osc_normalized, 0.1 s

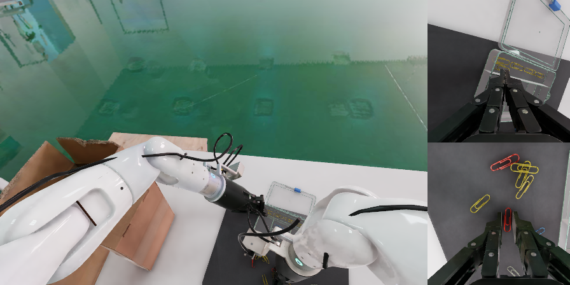R 360 -37 18, 3 10 -99, 96 -26 0, 13. L 511 15 36, 19 -54 -82, 18 -80 57, 0. Camera 225 20 713, 60 25 -76, 26 -96 -12

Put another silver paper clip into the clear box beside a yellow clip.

[0.002, 0.003, 0.081, 0.000, 0.000, 0.000, 0.74, 0.000, 0.000, 0.000, 0.000, 0.000, 0.000, 1.00]
